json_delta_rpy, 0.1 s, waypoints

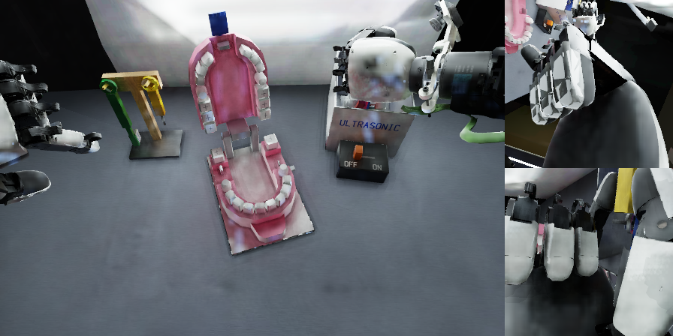R 652 -162 135, 63 -13 -77, -19 -98 0, 13, tips 39 91 67, 40 53 73, 25 72 4, 39 72 -9, 54 69 -26. L 405 273 206, -1 -39 -92, 34 -87 37, 54, tips 28 -109 71, 31 -32 74, 17 -69 6, 32 -69 -7, 46 -70 -20. Camera 180 42 485, 59 3 -81, -1 -100 -5

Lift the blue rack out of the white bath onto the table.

{"right": {"position": {"x": -1.1, "y": 2.6, "z": 71.8}, "rotation": {"roll": 0.3, "pitch": -0.3, "yaw": 0.1}, "grip": 0.00, "thumb": {"thumb_x": 0.0, "thumb_y": -0.1, "thumb_z": -0.1}}, "left": {"position": {"x": 0.2, "y": 0.9, "z": -0.1}, "rotation": {"roll": 0.1, "pitch": 0.0, "yaw": 0.0}, "grip": 0.61, "thumb": {"thumb_x": 0.2, "thumb_y": 0.8, "thumb_z": -0.1}, "index": {"index_x": 0.1, "index_y": -0.8, "index_z": -0.2}}}
